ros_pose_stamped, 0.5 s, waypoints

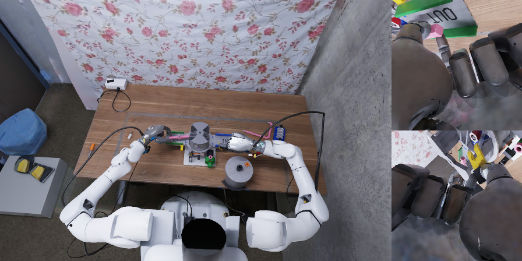R 454 -116 185, 41 49 -77, -21 -77 -61, 10, tips -53 -154 225, -53 -172 227, -21 -142 134, -1 -145 130, 17 -145 120. L 524 168 131, 5 -50 -86, 99 13 -2, 10, tips -71 157 212, -72 176 213, -35 150 115, -15 151 116, 7 157 113. Camera -93 26 1264, 51 0 -86, 5 -100 2
right_pose: {position: {x: 0.4545, y: -0.1155, z: 0.1855}, orientation: {x: -0.925, y: 0.169, z: -0.168, w: 0.297}}
right_gripper: {position: 0.0096}
right_thumb: {thumb_x: -0.0526, thumb_y: -0.1539, thumb_z: 0.2254}
right_index: {index_x: -0.0531, index_y: -0.1717, index_z: 0.2274}
right_middle: {middle_x: -0.0206, middle_y: -0.1418, middle_z: 0.1336}
right_ring: {ring_x: -0.0008, ring_y: -0.1448, ring_z: 0.1301}
right_little: {little_x: 0.0173, little_y: -0.1455, little_z: 0.1196}
left_pose: {position: {x: 0.5238, y: 0.1685, z: 0.1312}, orientation: {x: 0.634, y: 0.727, z: -0.179, w: 0.193}}
left_gripper: {position: 0.0098}
left_thumb: {thumb_x: -0.0714, thumb_y: 0.1570, thumb_z: 0.2125}
left_index: {index_x: -0.0720, index_y: 0.1765, index_z: 0.2135}
left_middle: {middle_x: -0.0354, middle_y: 0.1496, middle_z: 0.1149}
left_ring: {ring_x: -0.0154, ring_y: 0.1512, ring_z: 0.1155}
left_little: {little_x: 0.0074, little_y: 0.1572, little_z: 0.1131}

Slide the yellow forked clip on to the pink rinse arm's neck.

right_pose: {position: {x: 0.4546, y: -0.1153, z: 0.1863}, orientation: {x: -0.924, y: 0.170, z: -0.168, w: 0.298}}
right_gripper: {position: 0.0000}
right_index: {index_x: -0.0531, index_y: -0.1716, index_z: 0.2274}
right_ring: {ring_x: -0.0009, ring_y: -0.1449, ring_z: 0.1300}
left_pose: {position: {x: 0.5413, y: 0.1121, z: 0.1360}, orientation: {x: 0.673, y: 0.693, z: -0.186, w: 0.181}}
left_gripper: {position: 0.0000}
left_thumb: {thumb_x: -0.0714, thumb_y: 0.1569, thumb_z: 0.2125}
